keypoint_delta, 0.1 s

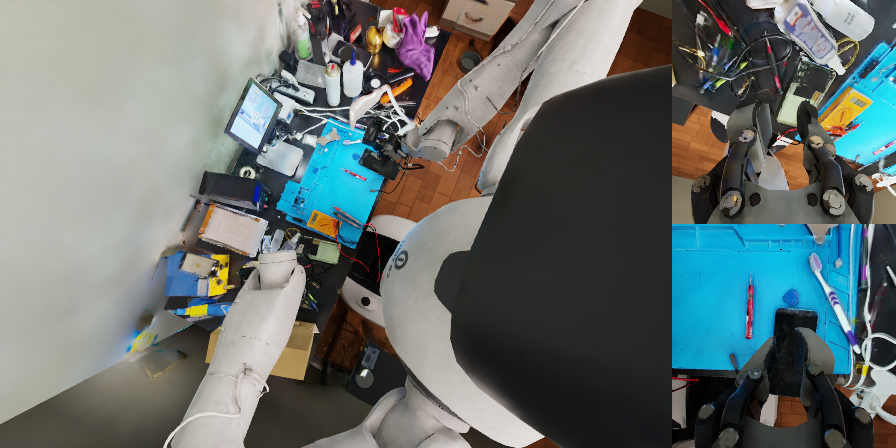R 135 778 339, -55 81 21, 36 0 93, 17. L -144 732 -53, -12 99 1, -13 -2 99, 22. Camera 895, 0 99 11, 100 0 0

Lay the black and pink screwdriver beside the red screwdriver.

R500500500499500496502500505 L516528501494500502503500494
